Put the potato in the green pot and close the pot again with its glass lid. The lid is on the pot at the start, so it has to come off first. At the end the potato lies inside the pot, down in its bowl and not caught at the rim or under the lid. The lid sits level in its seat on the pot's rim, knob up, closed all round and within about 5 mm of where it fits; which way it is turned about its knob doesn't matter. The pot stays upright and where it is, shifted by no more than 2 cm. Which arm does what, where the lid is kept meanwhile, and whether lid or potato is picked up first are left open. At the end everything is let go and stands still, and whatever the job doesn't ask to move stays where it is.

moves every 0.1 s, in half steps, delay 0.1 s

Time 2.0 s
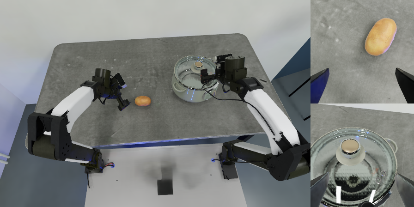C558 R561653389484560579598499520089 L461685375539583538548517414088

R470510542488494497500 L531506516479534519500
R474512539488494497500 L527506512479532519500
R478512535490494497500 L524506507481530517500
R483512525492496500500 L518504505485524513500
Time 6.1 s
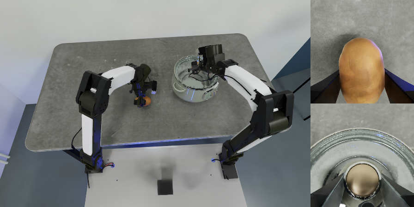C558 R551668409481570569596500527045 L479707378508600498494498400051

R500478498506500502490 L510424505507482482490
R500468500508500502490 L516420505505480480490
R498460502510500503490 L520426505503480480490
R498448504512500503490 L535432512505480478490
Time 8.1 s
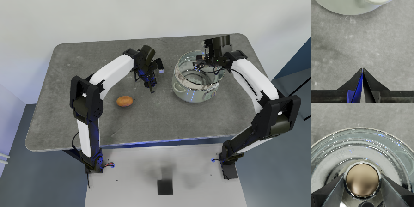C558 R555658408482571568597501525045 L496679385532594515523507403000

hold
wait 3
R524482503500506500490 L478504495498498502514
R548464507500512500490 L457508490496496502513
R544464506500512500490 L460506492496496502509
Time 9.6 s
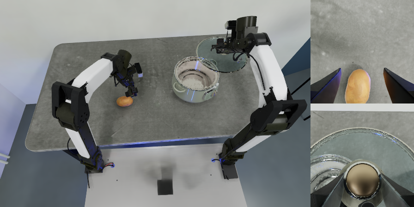C558 R577639412497570571600500504045 L469683379527596510531501405061

R536476502498510500490 L453508483496500504512
R528480500498508500490 L463506484
R524486499498508500490 L469506486496500502500
R514492499 L482504491
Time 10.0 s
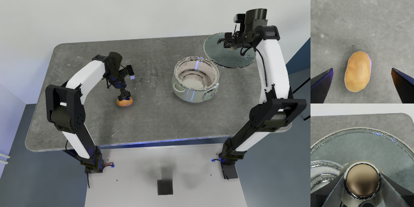C558 R584634413502570571600500498045 L461685377525596509532500405077

R512494499 L486504491496502502511
R512494501498504502490 L485502489496502502511
R514492501 L483504489496500502506
R514492501 L483504489
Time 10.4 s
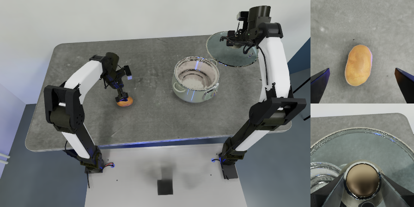C558 R587632413504570571600499496045 L458685376525597508533499406087

R512494499498504500490 L485504489
R510494501 L484502491
R506496500 L488502493
R504500498 L494500494
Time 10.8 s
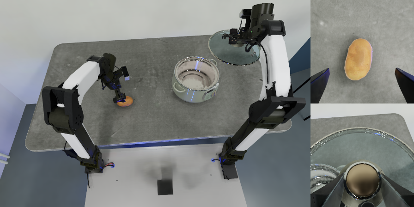C558 R589630414505571571600499494045 L455686376524597508533499406087

L498500494
L500500494
L500500494
L500500494
L500500494
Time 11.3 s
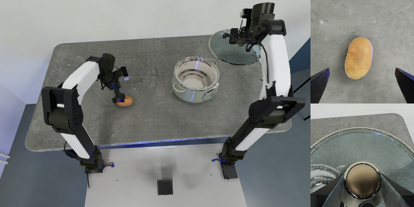C558 R589630414505571570600499493045 L455686375524597507533499406087

L500500496
hold
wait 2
L500510502498506506500
L498520506497514510500
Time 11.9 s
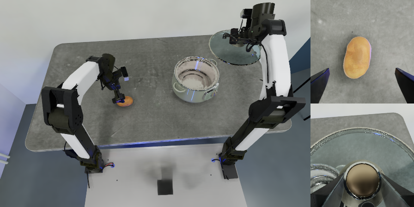C558 R589630414505571570600499493045 L455686375524597506532498405087

L495532510497524518500
L493538512497530524500
L495548512497528524500
L495552512497524520500
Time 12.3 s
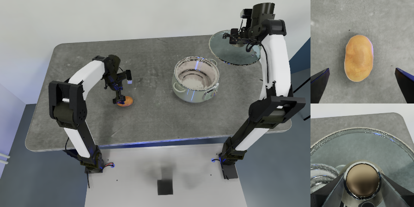C558 R589630414505571570600499493045 L455691376515599501518498402087

L497564510499514512500
L500574506500506506500
L502560506
L502542508
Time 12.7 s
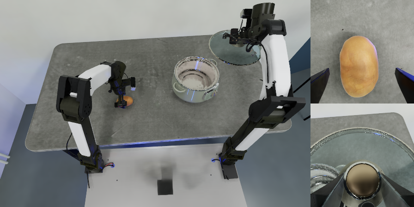C558 R589630413505571570600499493045 L455703376509600498510497401087

L500520506504500502460
L498510504502500504460
L498504504500500504460
L498504502500498502460
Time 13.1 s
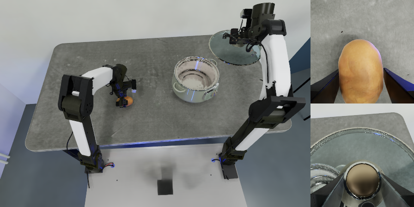C558 R589630413505571570600499493045 L455707377509600499509498400053

L496504502500498502460
L496504502500498502460
L496504502500500502460
L502474502502494496490
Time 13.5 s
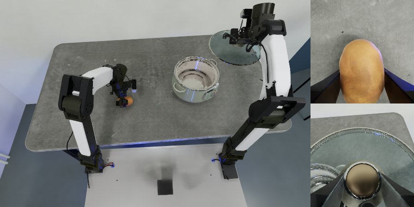C558 R589630413505571570600499493045 L455707377509600499509498400051

L506444504505490490490
L539414514509484482490
L573404520511480475490
L597414523510478472490
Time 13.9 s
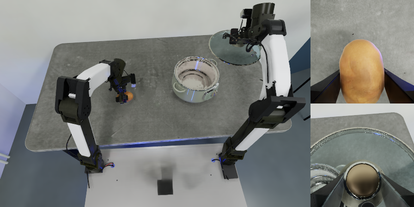C558 R589630413505571570600499493045 L458697380514599504517502401051

L607422524508478472490
L607428526507478474490
L605430528507476474490
L607430528507476474490
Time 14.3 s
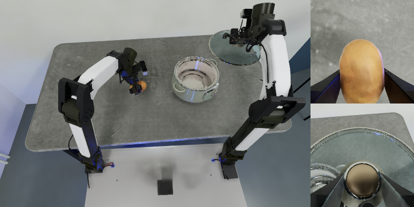C558 R589630413505571570600499493045 L478682385528595514529506404051

L607430530507478474490
L606430532508478472490
L604428534510478472490
L587440529507482478490
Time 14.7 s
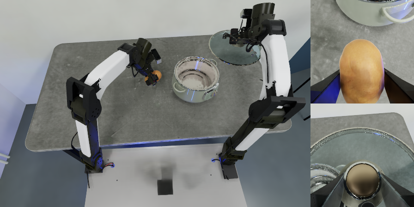C558 R589630413505571570600499493045 L498670391538589523542506409051

L567452524507484482490
L533476514505490490490
L514486509502494496490
L506492508
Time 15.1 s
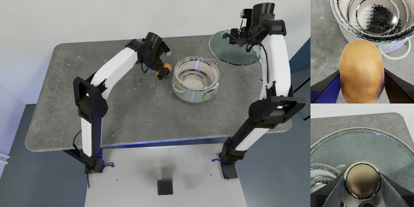C558 R589630413505571570600499493045 L508663394544585529549504413051

L504494504
L504494502
L504494504
L504494504
L502496502
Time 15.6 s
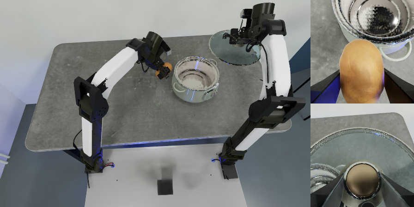C558 R589630413505571570600499493045 L508663394543585529550504414051

hold
hold
hold
hold
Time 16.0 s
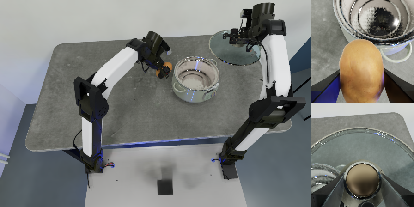C558 R589630413505571570600499493045 L509662395544585530550505414051

L528500508502496494490
L557500513505492488490
L575500520507488486490
L579500520507488486490
L577498524507486484490
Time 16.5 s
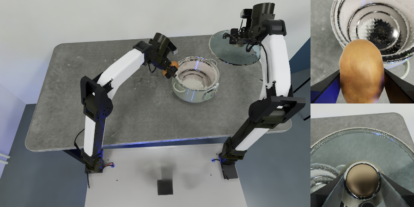C558 R589630413505571570600499493045 L519663397547581534554504416051

L549498519505490490490
L547500519505488490490
L559498521507488488490
L575502524507486486490
